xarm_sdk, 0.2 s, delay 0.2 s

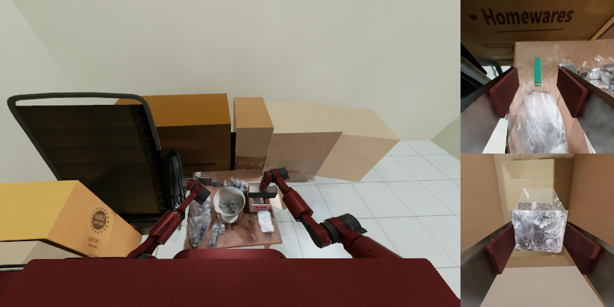R 591 -184 52, 14 0 -99, -2 -100 0, 53. L 672 185 135, 63 4 -77, 6 -100 -1, 46. Base. Camera 93 0 949, 71 0 -70, 0 -100 0
right.set_servo_cartesian([590.9, -184.5, 51.9, 179.9, -8.2, -1.3])
right.set_gripper_position(492)
left.set_servo_cartesian([672.1, 185.0, 134.8, -179.5, -39.3, 3.0])
left.set_gripper_position(424)
base.move(0.0, 0.0, 0.0)

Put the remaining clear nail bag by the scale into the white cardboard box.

right.set_servo_cartesian([591.6, -184.1, 52.7, 179.9, -8.3, -1.3])
right.set_gripper_position(617)
left.set_servo_cartesian([672.3, 185.0, 135.0, -179.5, -39.3, 3.0])
left.set_gripper_position(411)
